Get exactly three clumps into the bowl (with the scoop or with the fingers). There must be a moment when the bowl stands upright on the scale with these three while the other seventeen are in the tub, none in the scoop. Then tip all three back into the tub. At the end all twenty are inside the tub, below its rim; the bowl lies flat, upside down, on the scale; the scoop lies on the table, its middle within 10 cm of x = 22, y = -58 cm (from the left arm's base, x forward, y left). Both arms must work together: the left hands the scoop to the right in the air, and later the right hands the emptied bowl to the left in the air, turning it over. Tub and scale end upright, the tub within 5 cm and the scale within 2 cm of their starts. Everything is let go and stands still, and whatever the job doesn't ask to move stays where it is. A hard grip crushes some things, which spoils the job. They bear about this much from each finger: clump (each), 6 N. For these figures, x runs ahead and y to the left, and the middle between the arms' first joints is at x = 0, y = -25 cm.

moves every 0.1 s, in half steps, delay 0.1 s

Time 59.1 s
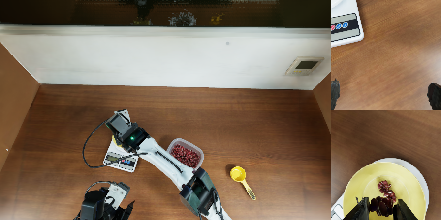C560 R453704339470580552591507542021 L461704273533577554586499449090

R484584491493480480500
R495566488493488486500
R495546488496490490500
R496524490498492494500
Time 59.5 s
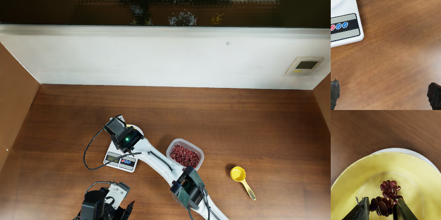C560 R450717339473584547587501549021 L461704273533577554586499449090

R496516490498492496500
R496512492500494496500
R496510492500494496500
R496510492500494496500
R496510492500494496500
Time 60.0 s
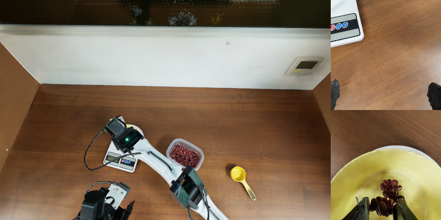C560 R450718339473585546586500550021 L461704273533577554586499449090

R496510492
R496506494
R498504494
hold
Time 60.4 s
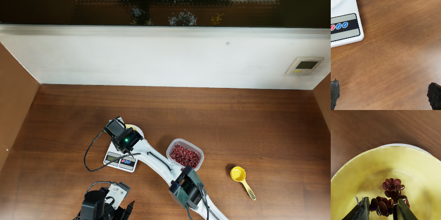C560 R450719338473585545585499552021 L461704273533577554586499449090

hold
hold
hold
R502500500500502500511
R502500500500500500511
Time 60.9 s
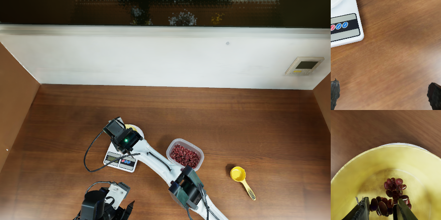C560 R450719338473585545585499553023 L461704273533577554586499449090

R502500500500500500506
hold
hold
hold
